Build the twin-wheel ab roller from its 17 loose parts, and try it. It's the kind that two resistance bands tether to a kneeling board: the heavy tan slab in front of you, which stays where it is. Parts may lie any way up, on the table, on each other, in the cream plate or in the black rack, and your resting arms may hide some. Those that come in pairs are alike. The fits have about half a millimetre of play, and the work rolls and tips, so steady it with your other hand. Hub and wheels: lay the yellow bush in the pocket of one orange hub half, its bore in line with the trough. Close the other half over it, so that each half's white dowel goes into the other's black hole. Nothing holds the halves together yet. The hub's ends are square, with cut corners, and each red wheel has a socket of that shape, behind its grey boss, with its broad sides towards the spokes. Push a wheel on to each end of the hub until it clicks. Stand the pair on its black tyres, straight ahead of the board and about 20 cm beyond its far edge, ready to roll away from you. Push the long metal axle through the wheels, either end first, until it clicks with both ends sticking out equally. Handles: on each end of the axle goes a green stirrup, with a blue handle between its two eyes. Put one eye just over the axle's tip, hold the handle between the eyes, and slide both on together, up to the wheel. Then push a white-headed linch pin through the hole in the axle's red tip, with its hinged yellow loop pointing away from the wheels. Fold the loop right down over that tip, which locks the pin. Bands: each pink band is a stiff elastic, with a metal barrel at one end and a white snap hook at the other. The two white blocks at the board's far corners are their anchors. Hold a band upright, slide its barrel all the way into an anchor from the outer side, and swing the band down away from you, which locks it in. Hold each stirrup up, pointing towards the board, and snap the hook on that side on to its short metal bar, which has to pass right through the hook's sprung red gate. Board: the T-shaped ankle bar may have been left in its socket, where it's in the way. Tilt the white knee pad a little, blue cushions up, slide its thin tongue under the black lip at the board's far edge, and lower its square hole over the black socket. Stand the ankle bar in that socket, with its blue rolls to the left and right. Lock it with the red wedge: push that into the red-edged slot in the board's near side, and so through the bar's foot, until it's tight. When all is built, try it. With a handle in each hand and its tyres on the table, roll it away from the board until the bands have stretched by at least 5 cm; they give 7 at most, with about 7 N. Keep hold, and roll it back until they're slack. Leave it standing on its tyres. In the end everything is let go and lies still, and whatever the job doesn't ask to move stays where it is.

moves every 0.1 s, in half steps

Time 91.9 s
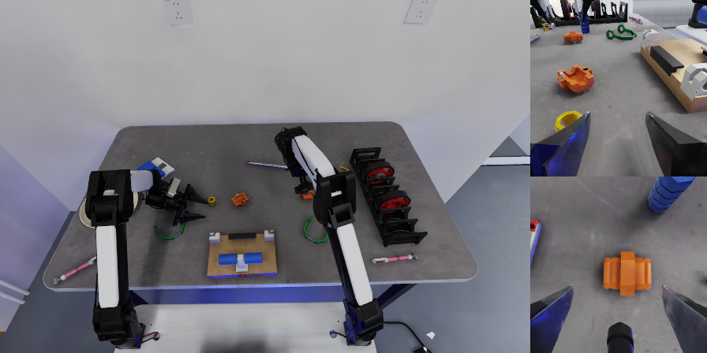C549 R532691403532594509511505401081 L445698378596527490489503401052

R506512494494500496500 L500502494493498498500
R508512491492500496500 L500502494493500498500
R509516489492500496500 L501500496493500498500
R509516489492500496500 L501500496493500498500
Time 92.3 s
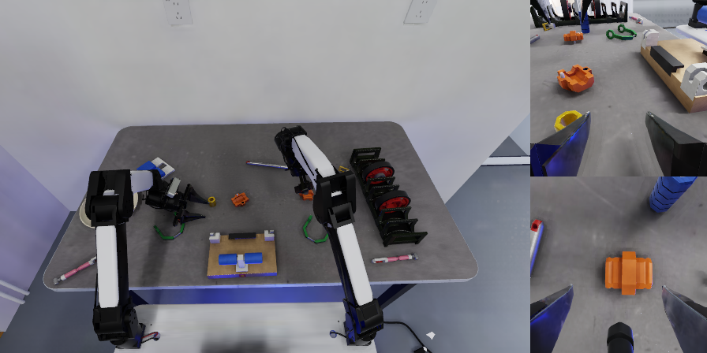C549 R532691403532594509511505401081 L445698378596527490489503401052

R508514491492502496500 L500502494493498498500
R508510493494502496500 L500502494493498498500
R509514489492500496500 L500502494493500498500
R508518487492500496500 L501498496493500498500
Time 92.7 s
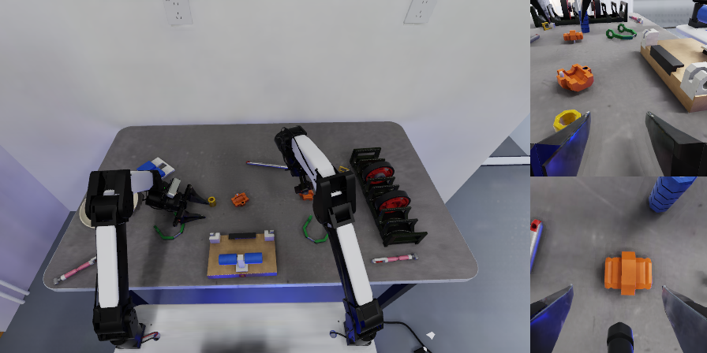C549 R533692403532594508511505401081 L445698377596527490489503401052

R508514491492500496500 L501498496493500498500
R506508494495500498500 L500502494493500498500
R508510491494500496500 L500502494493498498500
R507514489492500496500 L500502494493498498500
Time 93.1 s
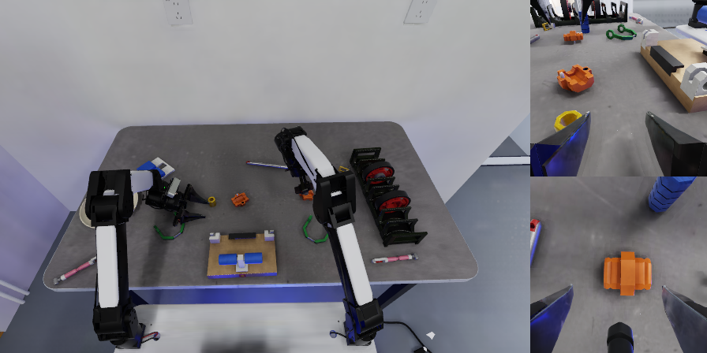C549 R533692403532594508511505401081 L445698377596527490489503401052

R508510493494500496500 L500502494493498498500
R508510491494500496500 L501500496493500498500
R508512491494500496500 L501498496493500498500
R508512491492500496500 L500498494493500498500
